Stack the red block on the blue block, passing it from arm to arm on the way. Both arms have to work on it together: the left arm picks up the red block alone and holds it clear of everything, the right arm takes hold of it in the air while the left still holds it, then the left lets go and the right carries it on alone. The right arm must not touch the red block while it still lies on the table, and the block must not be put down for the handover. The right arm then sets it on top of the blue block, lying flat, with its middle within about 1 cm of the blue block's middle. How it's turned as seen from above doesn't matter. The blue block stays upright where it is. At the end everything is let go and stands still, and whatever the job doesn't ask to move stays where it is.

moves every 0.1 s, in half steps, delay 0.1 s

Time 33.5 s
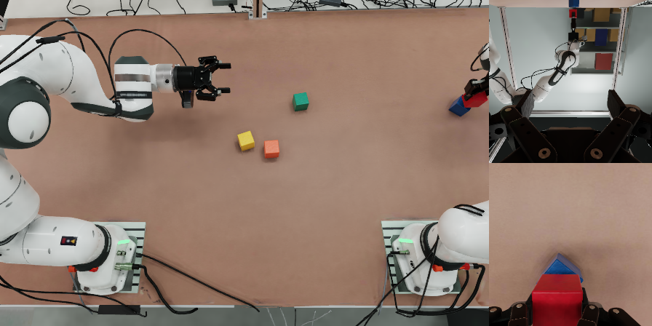C572 R698739388502600499600498501049e651604304 L487696386600499499501501600088e386609312

R494520510502504504490
R494518510502504504490
R494518510502504504490
R496516510
R498512508
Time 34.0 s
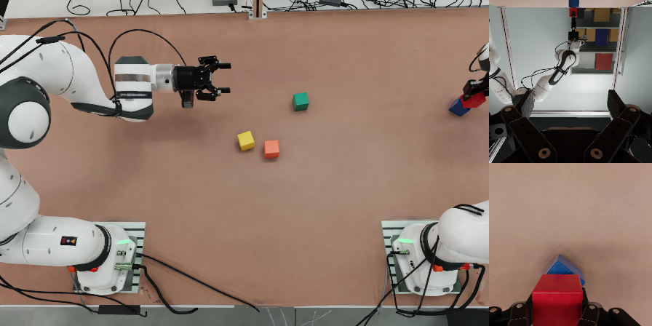C572 R698741388501600500600499499049e652604305 L487696386600499499501501600088e386609312

R500506506
R502500506
R502498504
hold
hold
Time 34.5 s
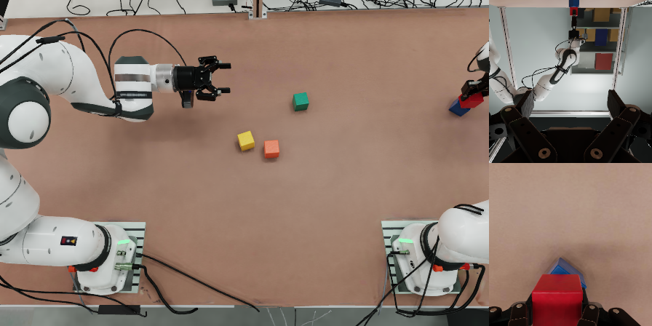C572 R698742389500600500600500499049e652605306 L487696386600499499501501600088e386609312

hold
hold
hold
R498500498500500500539
R498500498500500500539
R498500498500500500539
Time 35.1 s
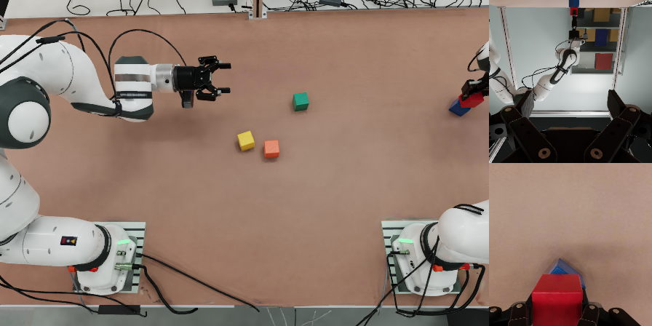C572 R698742389500600500600500499056e652605306 L487696386600499499501501600088e386609312

R498500498500500500532
R498500498500500500520
R498500498500500500508
hold
hold
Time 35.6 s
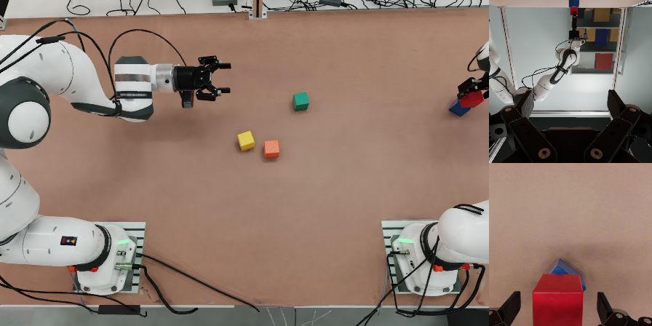C572 R698742389500600500600500499088e652604305 L487696386600499499501501600088e386609312

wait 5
R500488498
R500478498
R500448498
R498418498
R500382496
R502358494
R506368490
R508388486
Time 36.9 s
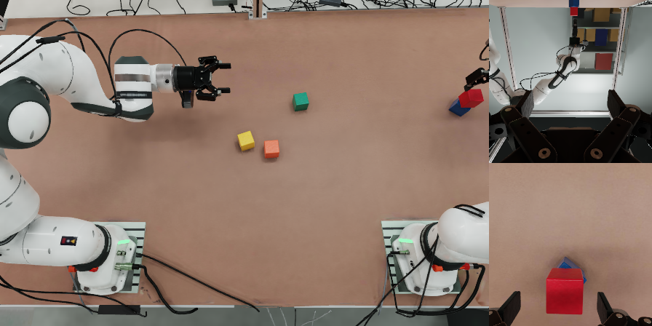C572 R696726391497600502600503500088e651601299 L487696386600499499501501600088e386609312

R508430486496502494500
R510466488494504492500
R512488490494504492500
R514496492494504492500
R514496492494504492500
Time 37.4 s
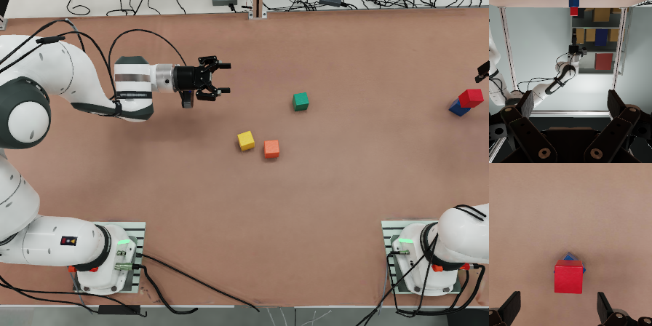C572 R696717390496600502600504500088e650598293 L487696386600499499501501600088e386609312

R514496492494504492500
R510496494496502492500
R506496498
R502496502
R502496502
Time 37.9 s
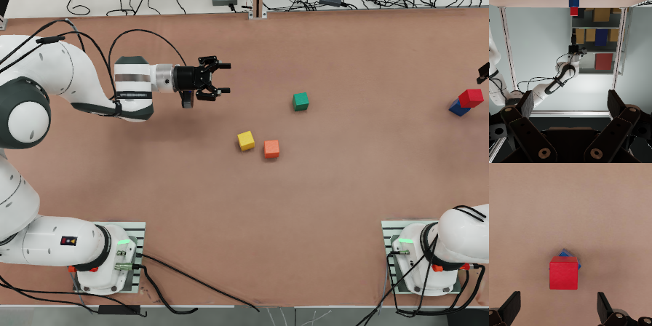C572 R697717389500600500600500499088e650598293 L487696386600499499501501600088e386609312

hold
hold
hold
hold
hold
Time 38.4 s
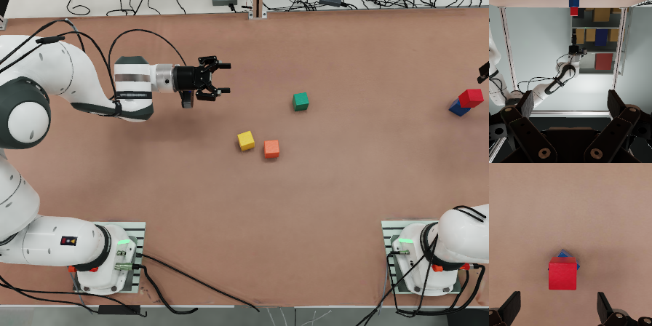C572 R698717389501600500600499499088e650598293 L487696386600499499501501600088e386609312

hold
hold
hold
hold
hold
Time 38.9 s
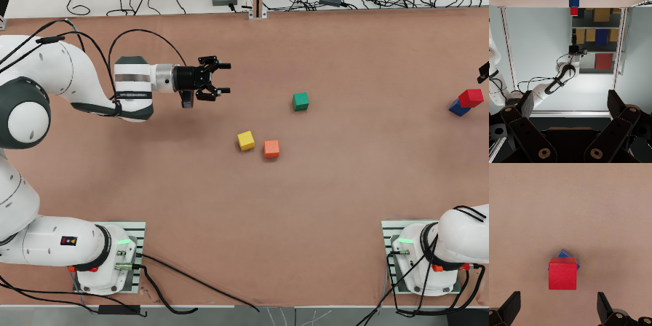C572 R698717389501600500600499499088e650598293 L487696386600499499501501600088e386609312

hold
hold
hold
hold
hold
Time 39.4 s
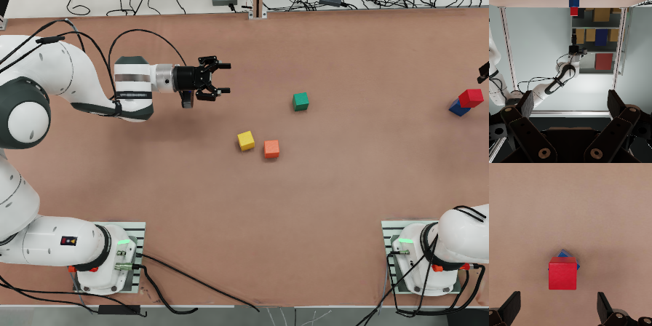C572 R698717389501600500600499499088e650598293 L487696386600499499501501600088e386609312

done
